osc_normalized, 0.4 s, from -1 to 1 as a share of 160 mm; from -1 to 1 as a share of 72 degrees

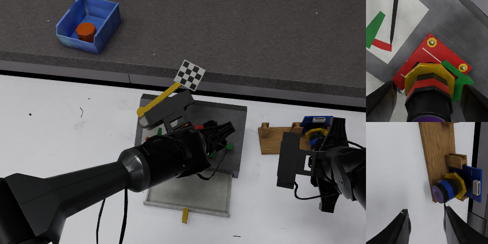R 429 -233 112, 58 1 -82, 82 2 58, 31. L 432 4 98, 58 2 -81, 49 -80 33, 61. Camera 18 -46 758, 57 10 -81, 18 -98 0

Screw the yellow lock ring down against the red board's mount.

[0.000, 0.000, 0.000, 0.000, 0.000, 0.000, 0.40, 0.014, 0.008, -0.041, 0.001, 0.002, 0.000, -0.23]
